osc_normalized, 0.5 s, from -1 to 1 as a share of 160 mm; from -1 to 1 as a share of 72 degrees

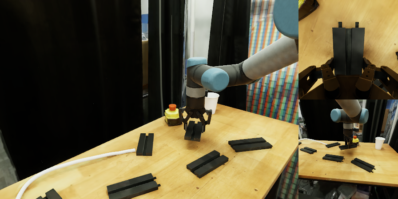R 608 -69 59, -1 0 -100, -79 -62 1, 60. Camera 89 487 477, 79 -50 -35, -55 -83 -5

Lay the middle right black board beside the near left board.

[-0.269, 0.401, -0.087, 0.001, 0.002, -0.432, 0.53]
